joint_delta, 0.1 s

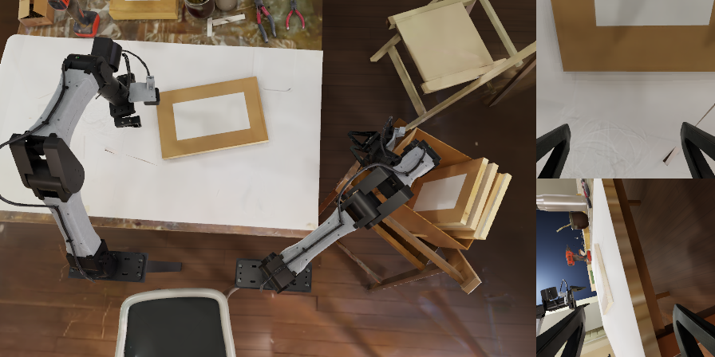R joints -49 152 115 -81 -67 -29, 394 -447 37, 58 74 -34, -21 -27 -94, 76. L joints -3 125 108 -68 5 73, 442 192 90, 7 -10 -99, -97 -24 -4, 98. Camera 20 -223 1039, 24 2 -97, 6 -100 -1

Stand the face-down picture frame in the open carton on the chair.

R500500500500500500501 L490545525501525488501
